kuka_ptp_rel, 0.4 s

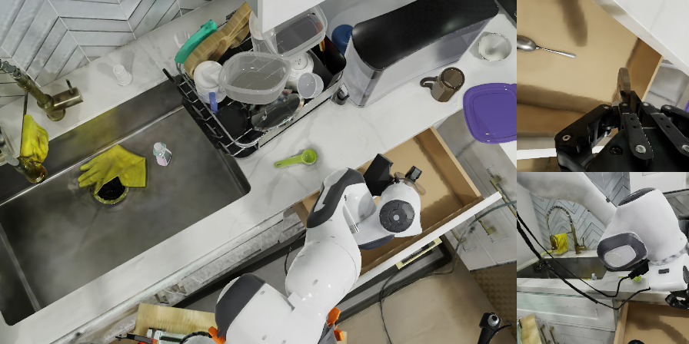R joints -30 11 -3 -130 26 172 60, 534 -368 278, 43 -22 -88, 78 -39 48, 9. Camera 151 -42 1692, 25 4 -97, 15 -99 0

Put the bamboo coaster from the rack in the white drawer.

PTP_REL {A1 -9.33, A2 14.67, A3 11.15, A4 8.07, A5 9.50, A6 9.46, A7 -11.36}
GRIP(0.2)
